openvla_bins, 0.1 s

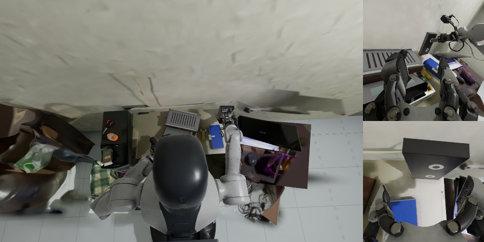R 322 -45 1234, 0 -58 81, 99 -11 -8, 119. L -59 116 1111, 69 -72 8, 62 53 -57, 49. Camera 1280, -2 -31 -95

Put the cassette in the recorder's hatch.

130 127 127 128 126 133 253 128 128 128 128 128 128 106
